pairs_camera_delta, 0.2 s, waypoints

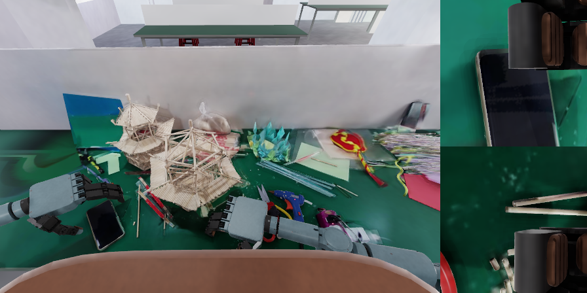R 32 283 547, 6 77 64, 72 41 -57, 79, tips -76 -63 116, -96 -155 118, -72 -166 115, -14 -82 62, 5 -92 54. L -395 209 554, -1 74 68, 57 -55 61, 118, tips -79 56 118, -106 188 105, -81 201 100, -12 82 61, 8 91 52. Base. Camera 600, 0 -72 -70

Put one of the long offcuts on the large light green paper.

R: position x=+0 y=+0 z=+0 rotation rx=+0.1 ry=-0.2 rz=-0.5 grip=+1 thumb thumb_x=+0 thumb_y=+0 thumb_z=+0 index index_x=+0 index_y=+0 index_z=+0 middle middle_x=+0 middle_y=+0 middle_z=+0 ring ring_x=+0 ring_y=+0 ring_z=+0 little little_x=+0 little_y=+0 little_z=+0 | L: position x=+0 y=+0 z=+0 rotation rx=+0.1 ry=+0.0 rz=+0.0 grip=+2 thumb thumb_x=+0 thumb_y=+0 thumb_z=+0 index index_x=+0 index_y=-1 index_z=+0 middle middle_x=+0 middle_y=-1 middle_z=+1 ring ring_x=+0 ring_y=+0 ring_z=+0 little little_x=+0 little_y=+0 little_z=+1
